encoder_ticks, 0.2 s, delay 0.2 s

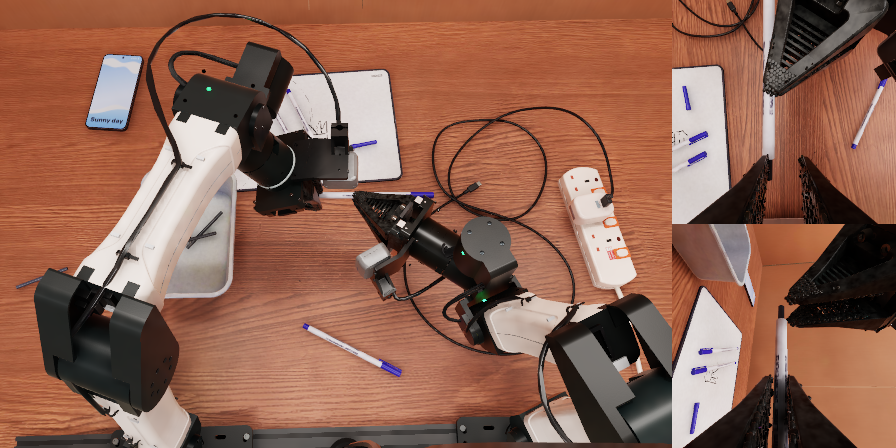R joints 25 91 20 67 -30 -89, 317 -19 174, 60 80 -5, 7 1 100, 8. L joints -21 105 95 -73 27 71, 317 46 190, -5 -47 -88, -100 7 2, 19. Camera 7 24 905, 35 -1 -93, -3 -100 0
2328,3086,2278,2809,1708,1040,8,1807,3238,3130,1218,2351,2856,19

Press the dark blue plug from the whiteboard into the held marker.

2329,3082,2281,2804,1703,1042,0,1896,3239,3138,1176,2331,2930,19
